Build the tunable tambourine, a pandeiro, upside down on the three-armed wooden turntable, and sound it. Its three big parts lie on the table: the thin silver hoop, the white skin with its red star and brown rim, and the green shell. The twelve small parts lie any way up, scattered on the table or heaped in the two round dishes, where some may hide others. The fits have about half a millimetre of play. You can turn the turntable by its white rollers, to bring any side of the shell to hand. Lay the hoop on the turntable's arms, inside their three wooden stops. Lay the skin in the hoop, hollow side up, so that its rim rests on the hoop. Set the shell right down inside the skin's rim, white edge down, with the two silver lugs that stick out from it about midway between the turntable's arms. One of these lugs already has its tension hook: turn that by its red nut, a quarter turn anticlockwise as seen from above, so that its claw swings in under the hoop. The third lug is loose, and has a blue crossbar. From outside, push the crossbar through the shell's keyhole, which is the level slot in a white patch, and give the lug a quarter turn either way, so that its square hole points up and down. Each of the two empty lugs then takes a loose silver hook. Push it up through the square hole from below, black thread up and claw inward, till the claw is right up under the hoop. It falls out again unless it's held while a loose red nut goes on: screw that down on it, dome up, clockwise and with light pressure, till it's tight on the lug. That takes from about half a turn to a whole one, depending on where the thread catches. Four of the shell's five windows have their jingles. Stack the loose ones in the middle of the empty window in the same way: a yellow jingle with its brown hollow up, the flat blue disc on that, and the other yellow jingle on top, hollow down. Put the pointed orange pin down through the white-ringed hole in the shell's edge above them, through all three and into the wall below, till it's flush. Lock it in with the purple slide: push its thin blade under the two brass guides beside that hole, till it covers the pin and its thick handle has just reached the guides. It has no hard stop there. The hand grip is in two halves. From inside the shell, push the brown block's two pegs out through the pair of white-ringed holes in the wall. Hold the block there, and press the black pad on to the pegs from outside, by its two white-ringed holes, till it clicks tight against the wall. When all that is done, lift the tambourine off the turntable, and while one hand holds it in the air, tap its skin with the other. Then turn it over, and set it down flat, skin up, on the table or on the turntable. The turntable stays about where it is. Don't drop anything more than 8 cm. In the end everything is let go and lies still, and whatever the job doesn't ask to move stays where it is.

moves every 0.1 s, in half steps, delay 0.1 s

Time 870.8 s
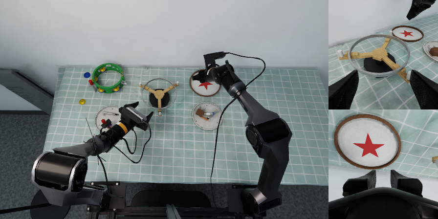C568 R545690374488586549402498479025 L475686330555537575581500441075

R577530524
R575532525
R572534527
R565532526
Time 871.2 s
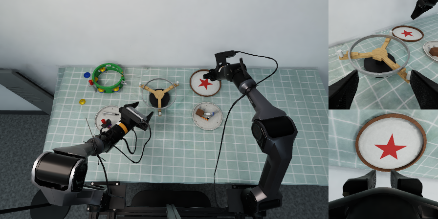C568 R558694378488587548402498479025 L475686330555537575581500441075

R554530523
R545526519502496499500
R527516512
R516518509
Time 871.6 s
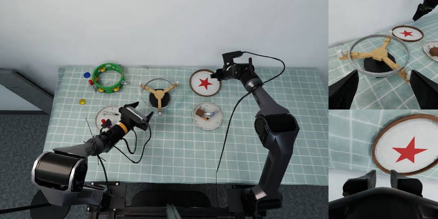C568 R567699381488587548402498478025 L475686330555537575581500441075

R511520508
R510522506
R510522506
R509520504
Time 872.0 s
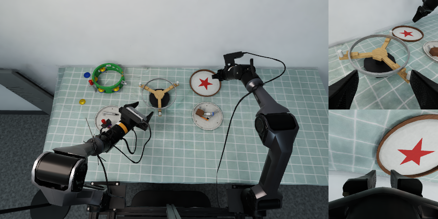C568 R569702382487586549403498478025 L475686330555537575581500441075

R508522502
R508520502
R508520502
R506516499
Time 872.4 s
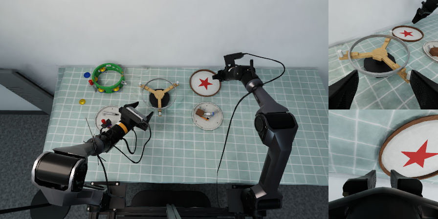C568 R570704383487586549403498478025 L475686330555537575581500441075

R505512497
R503508496
R503508496
R503508496
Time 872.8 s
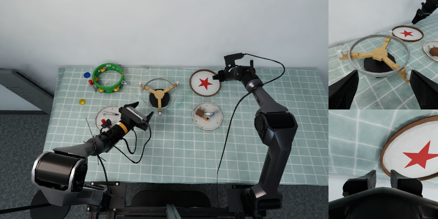C568 R570705384487586549403499477025 L475686330555537575581500441075

R503508496
R502508495
R502506495
R501504497
hold
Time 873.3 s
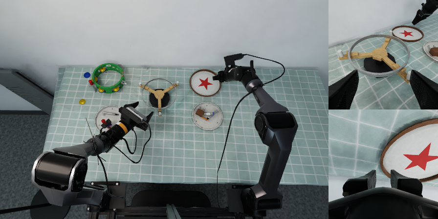C568 R570706383487586549403499477025 L475686330555537575581500441075

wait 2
R500510500
R498518501
R498524501
R498518501
R498516501
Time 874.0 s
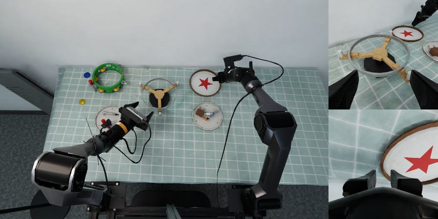C568 R570708383487586549403499477025 L475686330555537575581500441075

R498514501
R498516501
R497520499
R497516499
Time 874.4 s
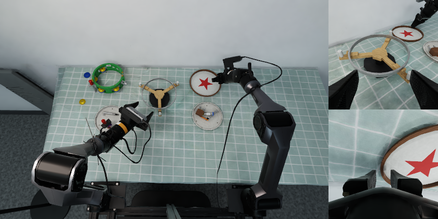C568 R570710383487586549403499477025 L475686330555537575581500441075

R497510499
R498504501
hold
hold
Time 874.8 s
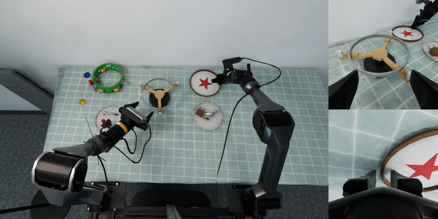C568 R570712383487587548403499477025 L475686330555537575581500441075

R498500501502500499483
R498500501502500499483
R497500499500500500491
hold
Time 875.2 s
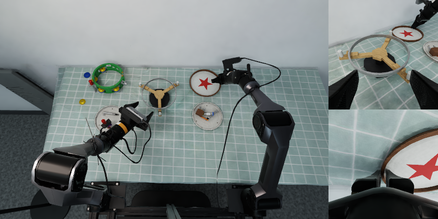C568 R570712384487586549403499477008 L475686330555537575581500441075

hold
hold
R499500498499500498491
R499500498500500500491
R502500499500500500495
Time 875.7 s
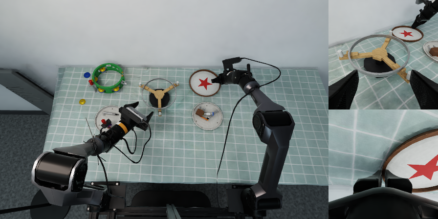C568 R570712384487586549403499477005 L475686330555537575581500441075

R502500499500500500495
R502500499500500500495
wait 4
R499474498
R499450498
R493420474
R488396454
R464388440505500497495
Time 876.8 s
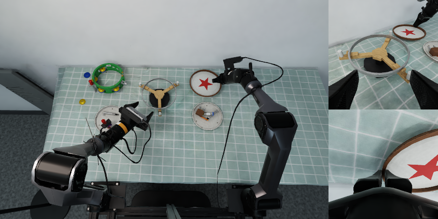C568 R570707380487587547403498477005 L475686330555537575581500441075

R439396431
R427418438
R427436447503500496495
R432446455
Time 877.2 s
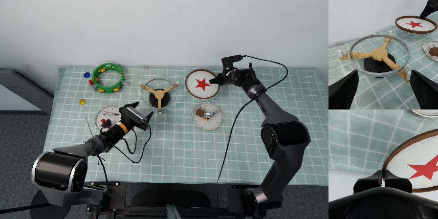C568 R561692370488587548403499477005 L475686330555537575581500441075

R455460472
R452462476
R445462475503500496495
R435458470
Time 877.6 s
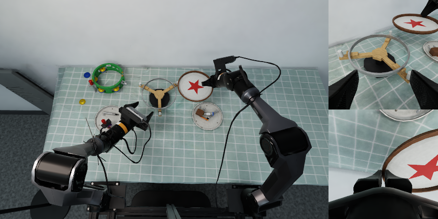C568 R552687364489587548403501477005 L475686330555537575581500441075

R446464477
R445462483505502497495
R437460485505502497495
R427454483507502496495
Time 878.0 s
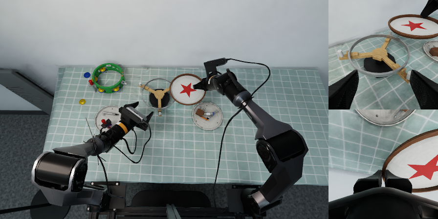C568 R542684359491588547403502477005 L475686330555537575581500441075

R441460489506502499495
R441468492506502499495
R433472494
R424476494505502497495
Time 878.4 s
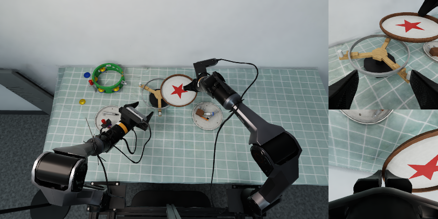C568 R531680356492587548403504477005 L475686330555537575581500441075

R438482495
R440496503
R441504512
R442508519503504498495
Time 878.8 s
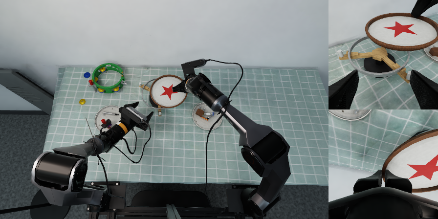C568 R520679354493587549403505477005 L475686330555537575581500441075

R446506514
R460500511
R476504514
R486508517
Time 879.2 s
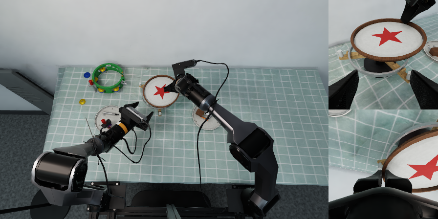C568 R512682356494587549403505478005 L475686330555537575581500441075

R490510519
R490508519
R490504519
R489502517506500499495
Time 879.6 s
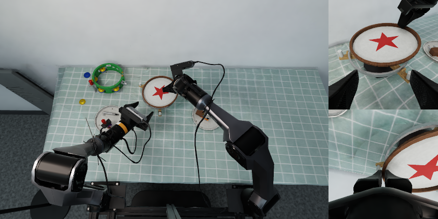C568 R511686357495588548403506478005 L475686330555537575581500441075

R488500520507500501495
R487500518507498501495
R488494516505498502495
R490490515505498502495
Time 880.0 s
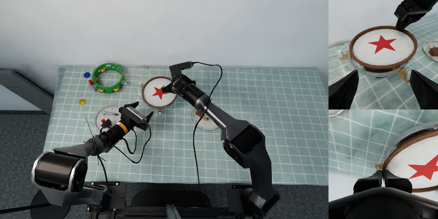C568 R511688358496588548403507479005 L475686330555537575581500441075

R491486512505498502495
R492486511505500502495
R494488510
R493488508
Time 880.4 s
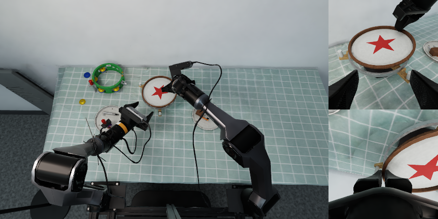C568 R510688358495587549403507479005 L475686330555537575581500441075

R495492507
R496494505
R499498503
hold
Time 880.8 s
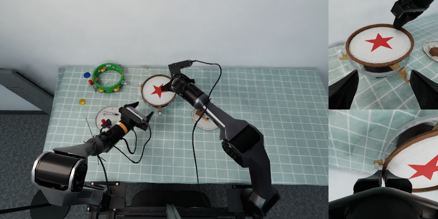C568 R510687359495586550403507478005 L475686330555537575581500441075

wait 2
R501508502
R505516504
R507524505
R508532502
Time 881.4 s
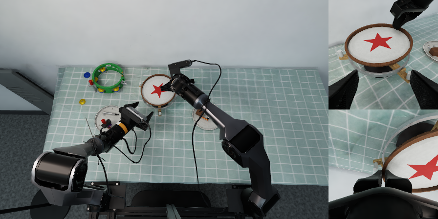C568 R509687360494586551403507478005 L475686330555537575581500441075

R506530499499500498495
R503522498
R501514497
R499510498
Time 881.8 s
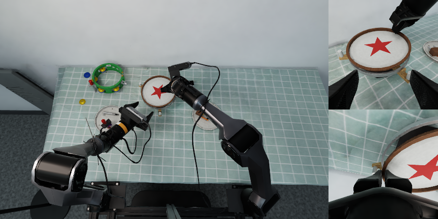C568 R509690360495586551403507478005 L475686330555537575581500441075

R501508497
R498508497
R499506498
R499508498
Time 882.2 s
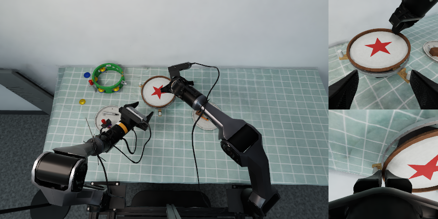C568 R509691360495586551403507479005 L475686330555537575581500441075

R502510499499500503495
R502514499498500505495
R502516499497500506495
R504516495497500506495
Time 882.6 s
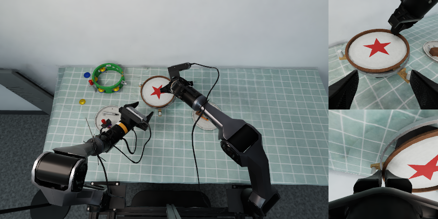C568 R508692360493585552403506478005 L475686330555537575581500441075

R507516496495500507495
R509516495495500507495
R511514496495500507495
R511514496494500506495
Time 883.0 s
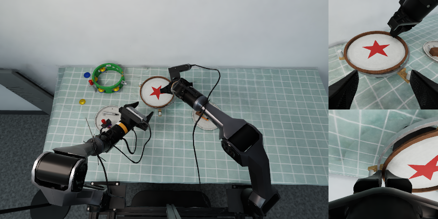C568 R508694360490585551402501478005 L475686330555537575581500441075

R509510495
R509508495
R509506495
R509506495
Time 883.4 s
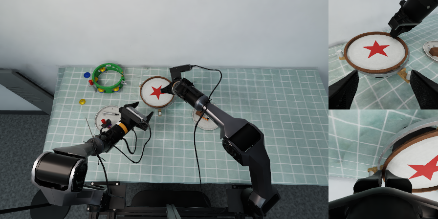C568 R508694360488585550402499478005 L475686330555537575581500441075

R509506495
R509506495
R507504496
R507504496
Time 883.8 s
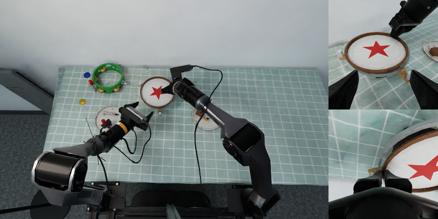C568 R508695360487586550402498478005 L475686330555537575581500441075

R505502497
R503502498
R503504498
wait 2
R502502499500500500514
R504502500500500500510
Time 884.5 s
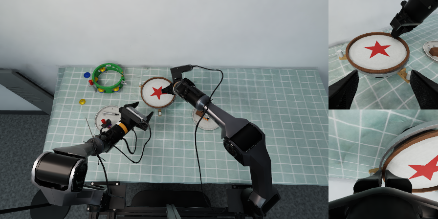C568 R509695360487586549403498478006 L475686330555537575581500441075

R503500501500500500507
R497492504
R494490506
R493490504
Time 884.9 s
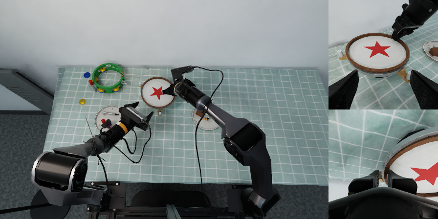C568 R510696359488587548403499478015 L475686330555537575581500441075

R493492504
R495492503
R495492503
R495494503
R497494502
R498498501
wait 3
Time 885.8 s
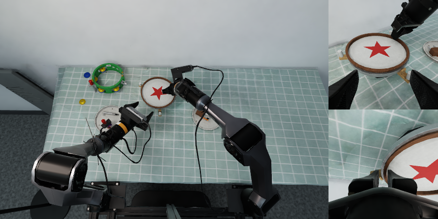C568 R510695360488586549403499478015 L475686330555537575581500441075

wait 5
R503502498
R506502499
R506502499
R509502500
R509502500
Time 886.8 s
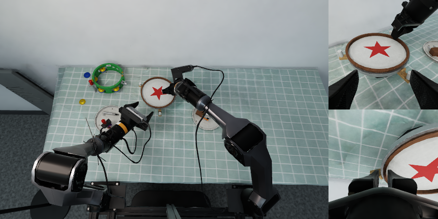C568 R510695359487586549403499477015 L475686330555537575581500441075

R509502500
R508502502
R506502503
R505502502
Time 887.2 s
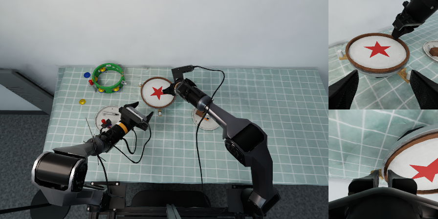C568 R510695359487586549403499478015 L475686330555537575581500441075

R505502502
R505502502
R503502501
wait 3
R500502500500500500512
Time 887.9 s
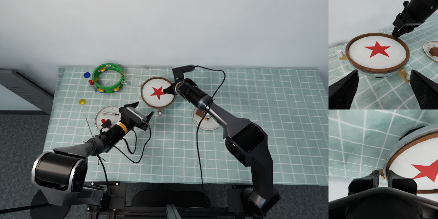C568 R511695360488586549402498478015 L475686330555537575581500441075

R500502500500500500512
R500502500500500500507
hold
hold
